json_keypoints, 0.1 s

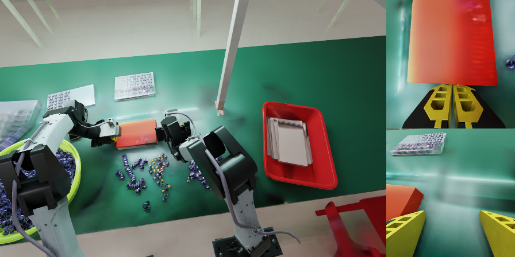R 504 -64 14, 81 8 -58, 7 -100 -4, 92. L 499 184 13, 9 -53 -84, -98 8 -16, 0. Camera 68 -68 705, 50 -11 -86, -21 -98 0
{"right": {"points": [406.4, -74.0, 83.8, 500.0, -8.5, 16.9, 507.7, -119.9, 11.9]}, "left": {"points": [488.5, 248.2, 114.3, 489.4, 184.9, 11.9, 509.1, 183.2, 15.0]}}

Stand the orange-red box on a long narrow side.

{"right": {"points": [406.7, -73.5, 83.2, 497.7, -4.6, 16.1, 507.8, -116.1, 9.0]}, "left": {"points": [484.4, 231.8, 145.4, 487.2, 165.1, 45.2, 506.9, 164.2, 48.3]}}
